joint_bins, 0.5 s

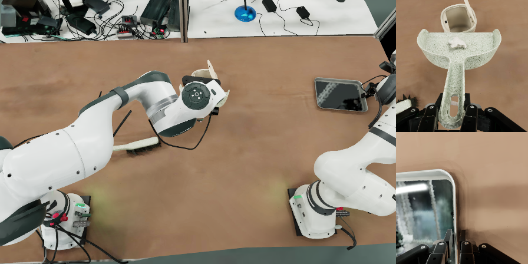R joints -40 57 -8 -70 25 110 -48, 539 -954 21, 6 38 -92, -13 -92 -38, 16. L joints 42 -23 -106 -111 -3 131 -55, 301 -48 314, 42 -7 -91, -16 -99 1, 28. Camera -173 -12 1133, 43 -3 -90, -4 -100 1

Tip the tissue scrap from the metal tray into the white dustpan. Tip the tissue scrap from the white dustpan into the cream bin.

125 125 127 137 126 115 129 78 193 112 96 185 91 77 167 1
